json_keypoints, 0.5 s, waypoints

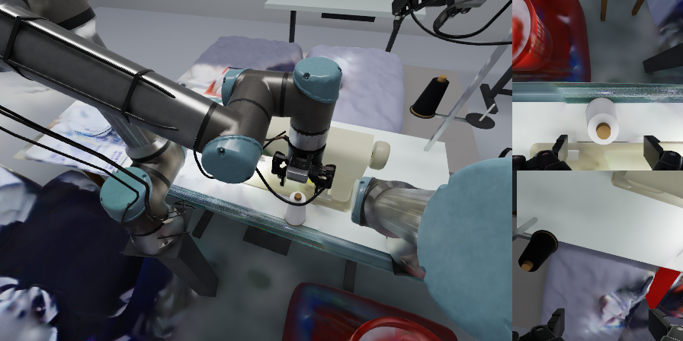R 369 -286 430, 49 1 -87, -1 100 0, 88. L 82 -40 158, 0 0 -100, 27 96 0, 81. Camera -269 11 664, 62 10 -78, 10 -99 -5
{"right": {"points": [310.1, -287.1, 534.7, 369.7, -339.6, 429.8, 368.1, -232.1, 430.3]}, "left": {"points": [82.5, -40.8, 277.6, 95.7, 8.3, 157.7, 68.6, -89.0, 157.5]}}

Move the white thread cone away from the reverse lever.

{"left": {"points": [82.2, -40.9, 199.7, 95.1, 8.3, 79.9, 68.4, -89.1, 79.6]}}
